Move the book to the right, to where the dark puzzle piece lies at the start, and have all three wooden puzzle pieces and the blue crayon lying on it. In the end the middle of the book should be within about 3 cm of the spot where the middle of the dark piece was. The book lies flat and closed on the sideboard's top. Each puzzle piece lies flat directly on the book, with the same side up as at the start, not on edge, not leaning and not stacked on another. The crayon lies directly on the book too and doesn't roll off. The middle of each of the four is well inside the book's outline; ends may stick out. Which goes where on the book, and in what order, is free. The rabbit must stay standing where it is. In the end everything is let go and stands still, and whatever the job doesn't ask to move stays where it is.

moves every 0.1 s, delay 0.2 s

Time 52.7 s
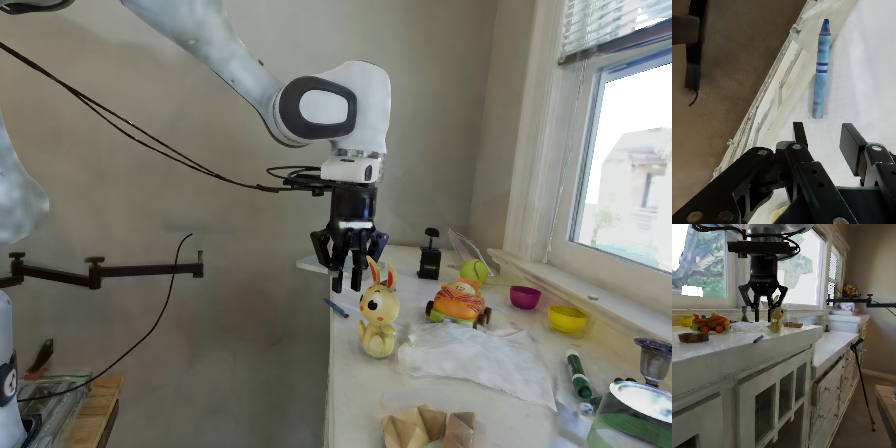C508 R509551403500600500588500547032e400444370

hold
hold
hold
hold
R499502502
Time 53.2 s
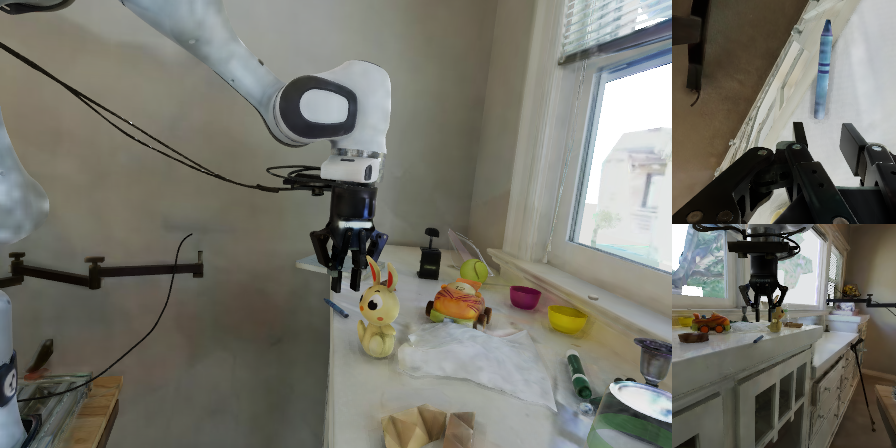C508 R509551403499600499588501547032e401444370

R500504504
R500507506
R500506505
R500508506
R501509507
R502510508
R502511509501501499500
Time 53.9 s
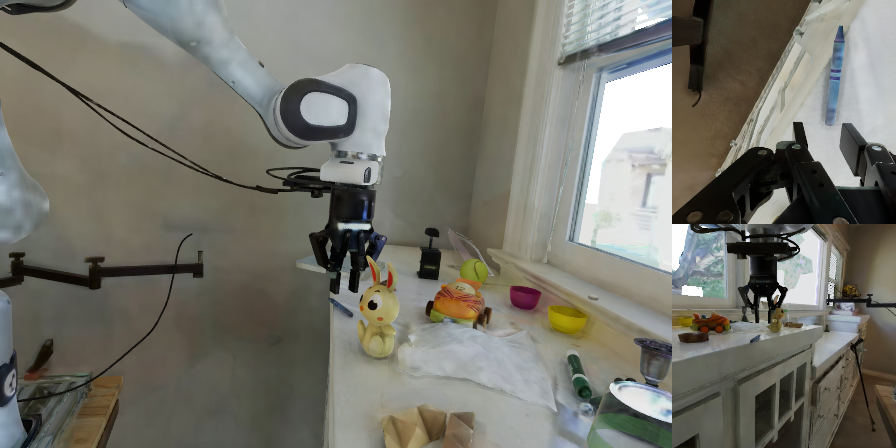C508 R508553404499600499588502547032e401444371

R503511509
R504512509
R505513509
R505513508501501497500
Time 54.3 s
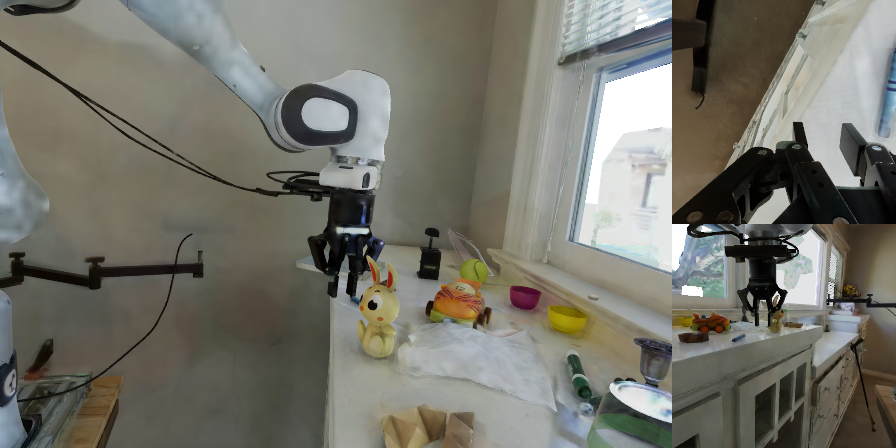C508 R508555405497600499588503547032e403445371

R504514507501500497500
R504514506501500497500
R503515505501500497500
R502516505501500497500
